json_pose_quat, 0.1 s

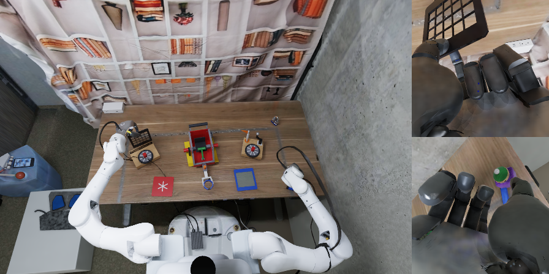R 370 -539 92, -29 -68 -68, -95 12 28, 40, tips -53 -134 240, -50 -185 240, -11 -127 173, 11 -126 167, 23 -134 140. L 660 368 217, 8 -15 -98, 88 48 0, 1, tips -63 158 215, -65 168 217, -32 149 128, -13 151 125, 2 165 111. Camera -94 9 1419, 51 -2 -86, -4 -100 0
{"right": {"position": [0.370, -0.539, 0.092], "rotation": [0.371, 0.644, -0.651, 0.153], "gripper": 0.040, "thumb": [-0.053, -0.134, 0.240], "index": [-0.050, -0.185, 0.240], "middle": [-0.011, -0.127, 0.173], "ring": [0.011, -0.126, 0.167], "little": [0.023, -0.134, 0.140]}, "left": {"position": [0.660, 0.368, 0.217], "rotation": [0.075, 0.510, 0.856, -0.045], "gripper": 0.001, "thumb": [-0.063, 0.158, 0.215], "index": [-0.065, 0.168, 0.217], "middle": [-0.032, 0.149, 0.128], "ring": [-0.013, 0.151, 0.125], "little": [0.002, 0.165, 0.111]}}

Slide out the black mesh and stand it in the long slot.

{"right": {"rotation": [0.370, 0.645, -0.651, 0.153], "gripper": 0.043}, "left": {"position": [0.658, 0.388, 0.183], "rotation": [0.076, 0.503, 0.860, -0.039], "gripper": 0.000, "thumb": [-0.064, 0.158, 0.215], "middle": [-0.032, 0.148, 0.128], "little": [0.002, 0.166, 0.111]}}
